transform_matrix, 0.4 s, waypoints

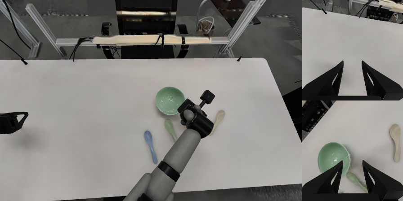R 551 -405 115, 53 -15 -83, -60 -76 -25, 53. L 517 299 165, 67 -12 -73, 1 -99 17, 49. Base. Camera 316 -199 772, 39 -5 -92, -3 -100 4
right matrix: 0.599 -0.597 0.534 0.551 -0.628 -0.764 -0.148 -0.405 0.496 -0.246 -0.833 0.115; gripper: 0.053
left matrix: 0.742 0.005 0.670 0.517 0.115 -0.986 -0.120 0.299 0.660 0.166 -0.732 0.165; gripper: 0.049
base: 0.000 0.000 0.000

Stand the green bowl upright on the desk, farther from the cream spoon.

right matrix: 0.600 -0.595 0.534 0.552 -0.626 -0.765 -0.149 -0.405 0.497 -0.245 -0.832 0.115
left matrix: 0.737 0.014 0.675 0.518 0.116 -0.987 -0.107 0.300 0.665 0.157 -0.730 0.166
base: 0.007 0.005 0.000
